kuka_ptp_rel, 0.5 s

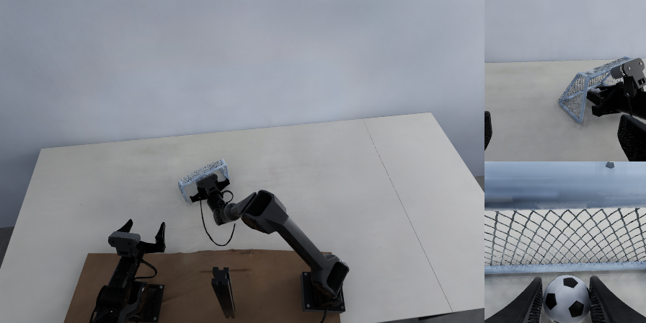R joints 52 141 -76 34 -46 -17, 431 103 28, 83 43 -35, 46 -89 0, 34. L joints -4 0 -1 4 19 -5, 184 258 180, 96 -17 -24, -17 -99 2, 100. Camera -184 -33 1050, 57 -2 -82, -5 -100 -1

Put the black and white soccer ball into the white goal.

R: PTP_REL {A1 0.05, A2 0.20, A3 -0.04, A4 -0.01, A5 -0.07, A6 0.11}
R: GRIP(23.1)
